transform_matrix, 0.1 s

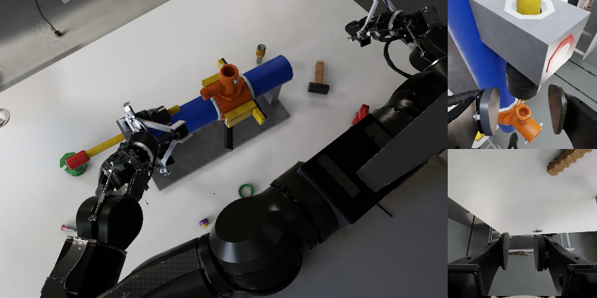R 313 -470 156, 76 -11 -64, 15 99 1, 35. L 323 145 238, 58 -55 -60, 70 -4 71, 52. Camera -6 206 852, 30 -21 -93, -58 -82 0
right matrix: -0.630 0.150 0.762 0.313 0.101 0.989 -0.112 -0.470 -0.770 0.007 -0.638 0.156; gripper: 0.035
left matrix: 0.416 0.700 0.581 0.323 0.832 -0.035 -0.554 0.145 -0.367 0.714 -0.597 0.238; gripper: 0.052

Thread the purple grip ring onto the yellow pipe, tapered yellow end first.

right matrix: -0.629 0.151 0.763 0.313 0.102 0.989 -0.111 -0.470 -0.771 0.007 -0.637 0.156
left matrix: 0.248 0.763 0.597 0.275 0.844 0.132 -0.520 0.155 -0.476 0.633 -0.611 0.230; gripper: 0.046
